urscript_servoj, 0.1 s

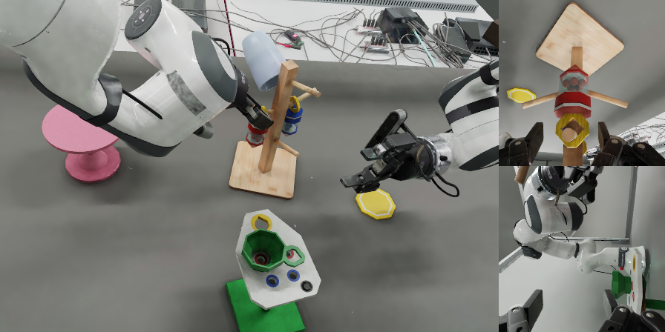R joints 54 26 -38 -140 101 66 -69, 315 -130 256, -31 93 18, -4 18 -98, 68. L joints -22 18 -26 -119 -62 173 -99, 495 15 225, 28 -62 -73, 91 42 -1, 62. Camera -116 197 787, 63 -19 -75, -13 -98 14
servoj([0.9463, 0.4575, -0.6643, -2.4502, 1.7596, 1.1536, -1.1966]) # right
rq_move(52) # right
servoj([-0.3873, 0.3220, -0.4558, -2.0837, -1.0883, 3.0217, -1.7339]) # left
rq_move(71) # left

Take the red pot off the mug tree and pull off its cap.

servoj([-0.4217, 0.3390, -0.4319, -2.0745, -1.0423, 3.0508, -1.7774]) # left
